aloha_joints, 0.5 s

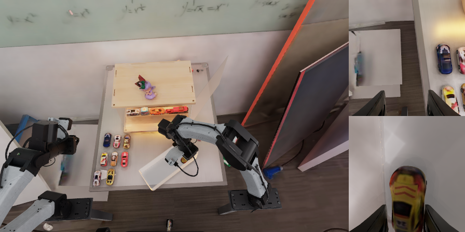R joints 53 123 86 -69 0 -77, 200 -129 21, -17 -22 -96, 76 60 -27, 36. L joints -14 52 43 -46 -5 -7, 243 346 162, 57 -5 -82, -9 -100 0, 40. Camera -93 -42 956, 47 -3 -88, -5 -100 1
[-0.237, 0.909, 0.751, -0.808, -0.086, -0.123, 0.41, 0.917, 2.146, 1.503, -1.205, -0.005, -1.337, 0.36]

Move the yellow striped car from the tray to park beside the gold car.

[-0.238, 0.909, 0.751, -0.808, -0.083, -0.122, 0.42, 0.907, 2.178, 1.559, -1.203, -0.025, -1.343, 0.20]
